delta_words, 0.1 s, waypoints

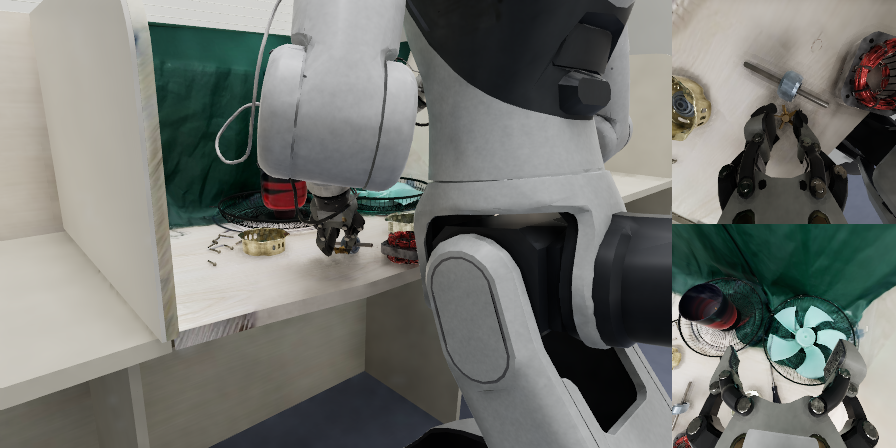R 112 80 1178, -62 56 55, 66 -2 75, 120. L 11 267 797, 13 87 48, 96 0 -26, 21. Camera 298, 0 27 96, 100 -1 0

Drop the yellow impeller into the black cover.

L left 40 up 90 away 50 tipaway 7 ccw 10 close 21
